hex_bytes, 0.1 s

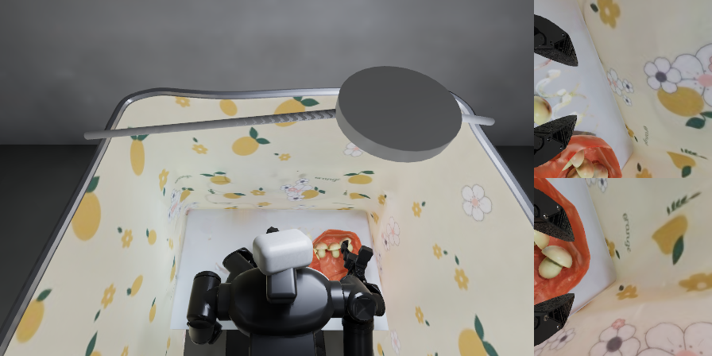R 410 1287 436, 30 55 78, 92 7 -39, 73. L 75 1275 486, 46 56 69, 84 -4 -53, 69. Camera 1452, 0 85 53, 100 1 0

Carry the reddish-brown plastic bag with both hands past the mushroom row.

7C983B7DC7A381B8504617FE8A58747DA7C881452F
